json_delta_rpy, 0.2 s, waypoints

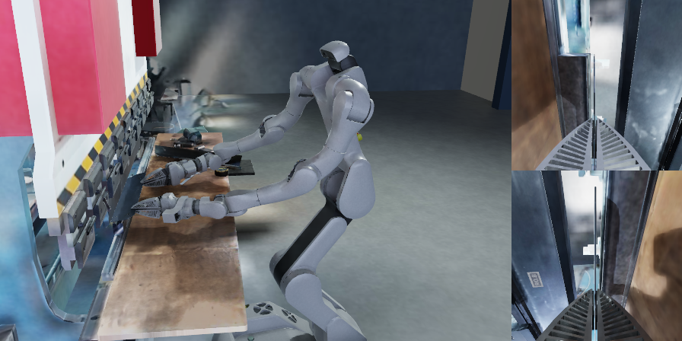R 550 -355 63, 94 33 -10, -11 2 -99, 3. L 597 -97 62, 89 -45 -11, 11 -2 99, 3. Base. Camera 610 1672 838, -25 -91 -34, -96 27 0

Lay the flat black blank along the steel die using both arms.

{"right": {"position": {"x": 10.1, "y": 2.6, "z": -3.5}, "rotation": {"roll": 0.0, "pitch": -0.5, "yaw": 0.7}, "grip": 0.00}, "left": {"position": {"x": 11.1, "y": 5.5, "z": -2.9}, "rotation": {"roll": 0.1, "pitch": -0.2, "yaw": 0.4}, "grip": 0.00}, "base": {"forward": -0.6, "left": 0.2, "turn_left": 0.0}}
